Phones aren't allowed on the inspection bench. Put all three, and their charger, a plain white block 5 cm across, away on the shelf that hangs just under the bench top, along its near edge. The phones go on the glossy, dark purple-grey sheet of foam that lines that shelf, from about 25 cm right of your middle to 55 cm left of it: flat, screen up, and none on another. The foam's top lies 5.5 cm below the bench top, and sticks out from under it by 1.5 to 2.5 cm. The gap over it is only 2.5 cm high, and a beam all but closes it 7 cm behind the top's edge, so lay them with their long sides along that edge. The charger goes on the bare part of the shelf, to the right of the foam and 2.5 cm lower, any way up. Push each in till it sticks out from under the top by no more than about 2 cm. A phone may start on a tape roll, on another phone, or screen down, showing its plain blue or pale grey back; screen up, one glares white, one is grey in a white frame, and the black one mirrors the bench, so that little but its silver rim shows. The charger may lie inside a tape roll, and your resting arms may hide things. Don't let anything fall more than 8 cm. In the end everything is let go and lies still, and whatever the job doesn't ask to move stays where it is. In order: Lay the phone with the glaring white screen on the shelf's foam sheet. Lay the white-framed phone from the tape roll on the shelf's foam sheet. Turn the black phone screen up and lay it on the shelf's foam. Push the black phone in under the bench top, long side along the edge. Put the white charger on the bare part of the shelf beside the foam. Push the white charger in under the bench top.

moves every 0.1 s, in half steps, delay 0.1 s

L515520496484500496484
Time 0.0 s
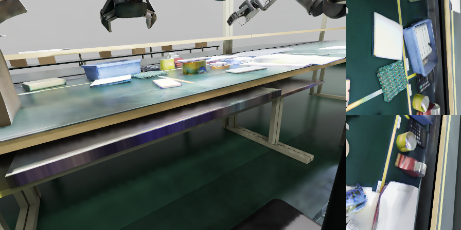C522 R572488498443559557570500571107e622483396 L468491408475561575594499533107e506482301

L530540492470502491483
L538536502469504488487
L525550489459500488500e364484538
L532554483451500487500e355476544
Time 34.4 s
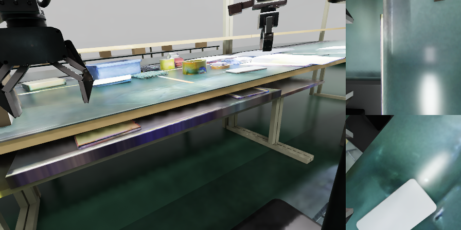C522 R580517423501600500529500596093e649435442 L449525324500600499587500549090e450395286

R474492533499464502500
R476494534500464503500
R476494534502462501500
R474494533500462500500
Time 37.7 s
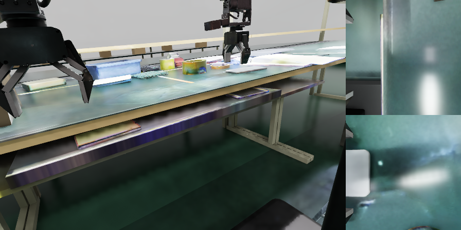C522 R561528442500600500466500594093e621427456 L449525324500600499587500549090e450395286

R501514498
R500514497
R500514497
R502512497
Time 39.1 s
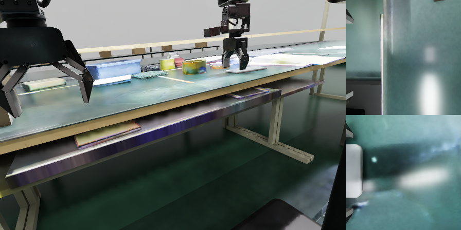C522 R560534442500600501466499594093e618428456 L449525324500600499587500549090e450395286

R502510497498500499460
R502506497498500499460
R502502497500500500460
R502502497500500500460
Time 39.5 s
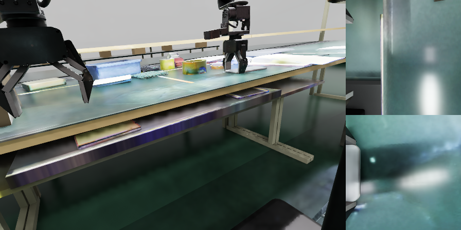C522 R560535442500600500466500594078e618429456 L449525324500600499587500549090e450395286

R501502498500500500460
R501502498500500500460
R502472497
R502442497
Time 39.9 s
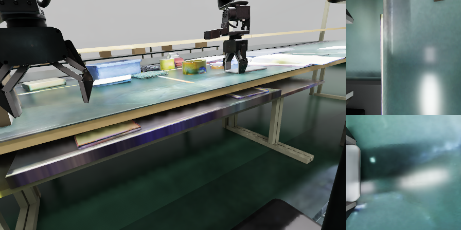C522 R561535442500600500466500594078e618429456 L449525324500600499587500549090e450395286

R497454505
R494482508
hold
hold
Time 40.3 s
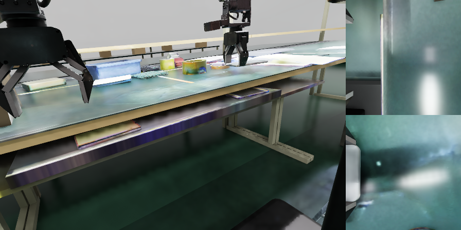C522 R561529442500600500465500594078e620426457 L449525324500600499587500549090e450395286

hold
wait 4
R497470500499500502490 L510496517510504497500
R496440499498500503490 L521494532517510493500
R490426503498500506490 L526492536519512491500
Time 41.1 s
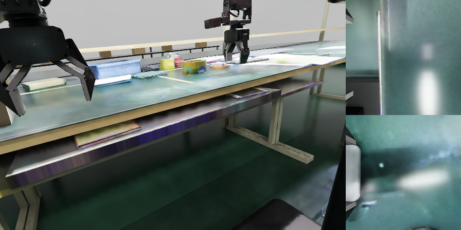C522 R561525441500600499466501594078e621424457 L450525327502600504588497547090e450395286

R493454503 L516494522510506493500
R486456500492502514490 L521492530513508492500
R479442492484502523490 L531490547523514489500
R480452500489502519490 L524492535519512491500
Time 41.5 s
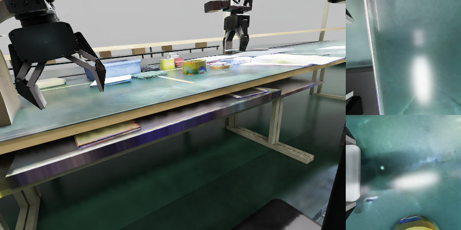C522 R559513440492600494466503594078e627418456 L455523334509598516591486539090e451394285

R477464498488502521490 L527492534519512491500
R471462492480504528490 L535488550525516489500
R472462495481504530490 L541486556528518485500
R472466495481504530490 L541486559528518485500
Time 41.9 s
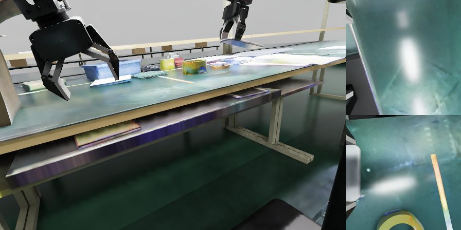C522 R553504439474595482467508594078e638415453 L461521343519593530593473525090e451395285

R473470490478504531490 L540486558529516487500
R473474490478504531490 L540486558529516487500
R473476493479504529490 L539488555528518485500
R473476493477504528490 L540488558528518485500
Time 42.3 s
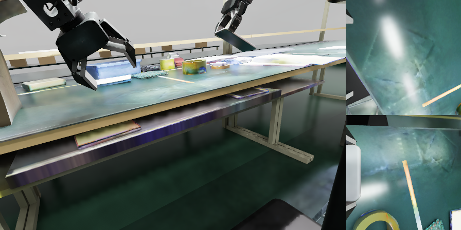C522 R547497437453583469466515593078e648416448 L470517356533582546592460505090e450399286

R473476493477506528490 L538488557528518485500
R473476493479506529490 L538486557528518485500
R474476491478504531490 L537488558529518487500
R474476491476504530490 L540488558529518487500
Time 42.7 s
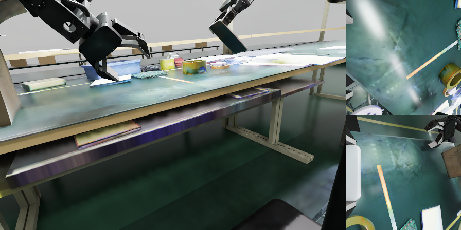C522 R540491436436565459464521591078e652418445 L478514368548567556586452484090e447407288

R474478491477504528490 L541488556528518485500
R474478491479504529490 L538486557528518485500
R474476489476502530490 L537488558529518487500
R472478487476502530490 L538488557529518487500
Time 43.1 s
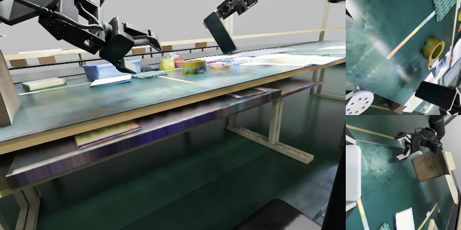C522 R534484435422542453461527588078e652422444 L486511380563548561577449462090e444418294

R472478487477504528490 L540488558528518485500
R472478485477502528490e484544498 L538486560528518485500
R462478480478502531490e474552501 L537484561529516487500
R450476477478504531490 L536486560531516488500
